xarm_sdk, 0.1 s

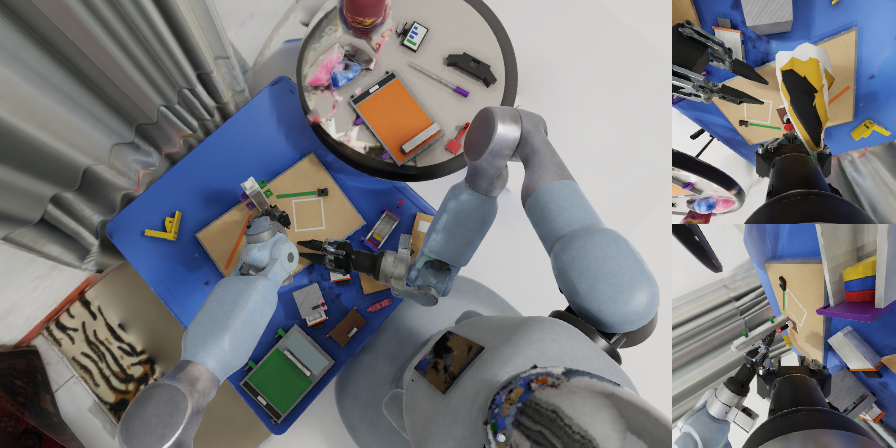R 409 6 91, 85 49 -21, -41 34 -85, 39. L 530 -3 82, 40 -24 -88, 51 86 -1, 5. Camera 267 52 1304, 10 -11 -99, -73 -69 0
right.set_servo_cartesian([409.4, 6.2, 90.7, -104.2, 29.3, -67.2])
right.set_gripper_position(319)
left.set_servo_cartesian([529.8, -3.2, 82.4, -179.3, 27.9, 149.9])
left.set_gripper_position(45)

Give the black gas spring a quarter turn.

left.set_servo_cartesian([529.6, -2.6, 81.4, -179.2, 27.8, 141.5])
left.set_gripper_position(0)
